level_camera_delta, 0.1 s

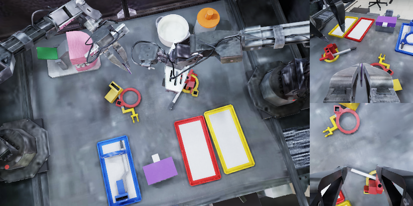R 35 735 267, -28 96 1, 19 5 98, 46. L -94 732 301, 59 53 -61, -76 11 -64, 2. Camera 887, 0 97 24, 100 1 0

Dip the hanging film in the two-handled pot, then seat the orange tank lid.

R516492529499507497501 L500500500500500500498
